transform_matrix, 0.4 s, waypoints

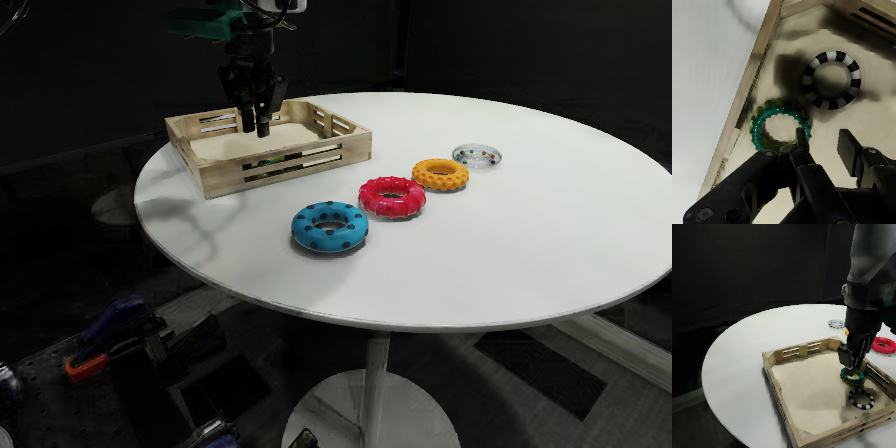R 484 249 70, -3 1 -100, -17 98 2, 32. Camera 166 -323 274, 55 65 -53, 75 -66 -2
matrix: -0.984 -0.174 -0.027 0.484 -0.174 0.985 0.013 0.249 0.025 0.018 -1.000 0.070; gripper: 0.032

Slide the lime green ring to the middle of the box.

matrix: -0.985 -0.173 -0.003 0.494 -0.173 0.985 0.001 0.248 0.003 0.002 -1.000 0.070
